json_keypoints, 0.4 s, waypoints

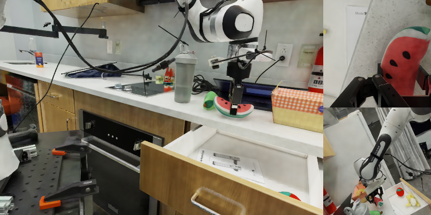R 694 29 26, 0 0 -100, 59 80 0, 52. Camera 216 -472 205, 37 89 -27, 93 -37 6
{"arm": {"points": [693.5, 29.2, 146.4, 672.5, -0.1, 26.4, 715.3, 57.8, 26.4]}}

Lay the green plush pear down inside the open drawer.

{"arm": {"points": [694.3, 34.0, 174.8, 663.7, -7.1, 54.8, 724.1, 75.7, 54.8]}}
